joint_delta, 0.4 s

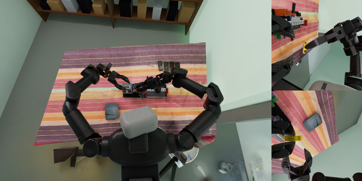R joints 96 -126 -81 -98 -20 -34 40, 384 -7 295, -13 84 -53, 58 50 65, 16. L joints 87 143 55 -68 84 -21 -83, 416 63 294, -50 -82 -29, -87 46 19, 57. Camera 66 0 1286, 30 0 -96, -5 -100 -2

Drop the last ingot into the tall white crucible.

R485503506463473579507484 L495447480441473490565501
